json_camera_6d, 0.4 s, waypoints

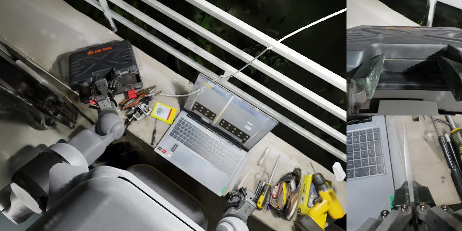R 266 306 984, 31 -15 94, 80 58 -17, 8. L -309 -181 1067, -27 -76 59, 96 -27 9, 68. Camera 1122, 0 -27 -96
{"right": {"position": [0.266, 0.306, 0.984], "rotation": [0.520, -0.800, -0.300, 0.796, 0.581, -0.169], "gripper": 0.008}, "left": {"position": [-0.309, -0.181, 1.067], "rotation": [-0.098, -0.591, -0.800, 0.958, -0.273, 0.085], "gripper": 0.068}}

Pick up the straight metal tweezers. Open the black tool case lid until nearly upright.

{"right": {"position": [0.235, 0.253, 0.937], "rotation": [0.295, -0.912, -0.286, 0.937, 0.335, -0.102], "gripper": 0.000}, "left": {"position": [-0.323, -0.242, 1.017], "rotation": [-0.125, -0.645, -0.754, 0.958, -0.275, 0.076], "gripper": 0.088}}
